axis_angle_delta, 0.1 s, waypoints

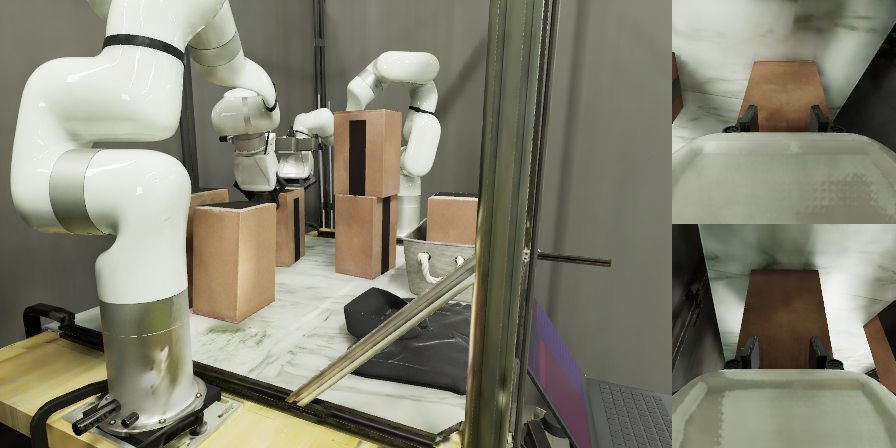R 279 -221 171, -11 55 -83, -98 -21 0, 50. L 238 -34 172, 7 -37 -93, 98 20 0, 51. Camera -413 853 330, 44 -88 -19, -90 -44 0

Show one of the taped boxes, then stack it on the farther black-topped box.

right position: -0.1 0.0 -0.6; rotation: -0.78 0.61 0.17 0.7; gripper: 5.0
left position: -0.1 0.0 -0.7; rotation: 0.74 0.62 0.27 0.3; gripper: 5.0
